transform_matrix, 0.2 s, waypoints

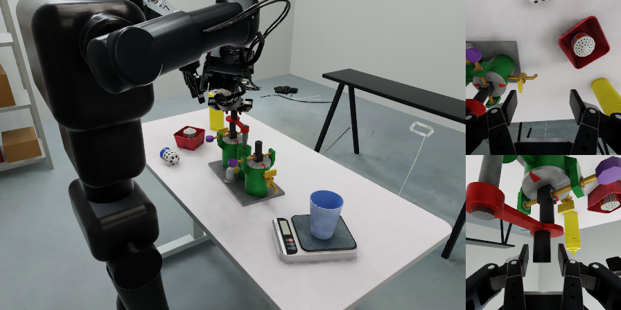R 435 83 223, 53 58 -62, -74 68 0, 41. L 389 241 226, 20 -6 -98, 14 99 -3, 70. Camera -171 -833 652, 48 73 -48, 84 -55 0
right matrix: -0.416 -0.737 0.533 0.435 -0.456 0.676 0.579 0.083 -0.787 -0.003 -0.617 0.223; gripper: 0.041
left matrix: -0.970 0.141 0.199 0.389 0.132 0.989 -0.060 0.241 -0.205 -0.032 -0.978 0.226; gripper: 0.070

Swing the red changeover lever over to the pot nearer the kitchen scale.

right matrix: -0.417 -0.735 0.535 0.438 -0.452 0.678 0.579 0.085 -0.788 -0.001 -0.616 0.218; gripper: 0.042
left matrix: -0.970 0.142 0.199 0.389 0.132 0.989 -0.060 0.241 -0.205 -0.032 -0.978 0.226
